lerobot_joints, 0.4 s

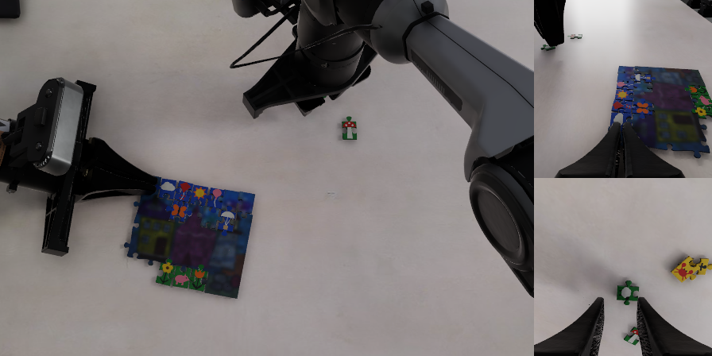R joints 27 125 -88 1 58 -6, 369 -105 26, -1 0 -100, 53 -85 -1, 26. L joints -7 127 -51 96 -67 -18, 278 62 11, -10 -89 -44, -99 10 2, 1. Camera 19 -10 831, 31 -6 -95, -1 -100 6
{"right_j1.pos": 27.4, "right_j2.pos": 125.3, "right_j3.pos": -88.4, "right_j4.pos": 0.7, "right_j5.pos": 57.8, "right_j6.pos": -5.5, "right_grip.pos": 26, "left_j1.pos": -7.3, "left_j2.pos": 127.2, "left_j3.pos": -50.9, "left_j4.pos": 95.8, "left_j5.pos": -66.7, "left_j6.pos": -18.4, "left_grip.pos": 1}

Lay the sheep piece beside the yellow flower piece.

{"right_j1.pos": 26.9, "right_j2.pos": 125.5, "right_j3.pos": -87.7, "right_j4.pos": 0.7, "right_j5.pos": 57.0, "right_j6.pos": -4.2, "right_grip.pos": 25, "left_j1.pos": -7.3, "left_j2.pos": 127.2, "left_j3.pos": -50.9, "left_j4.pos": 95.8, "left_j5.pos": -66.7, "left_j6.pos": -18.4, "left_grip.pos": 1}
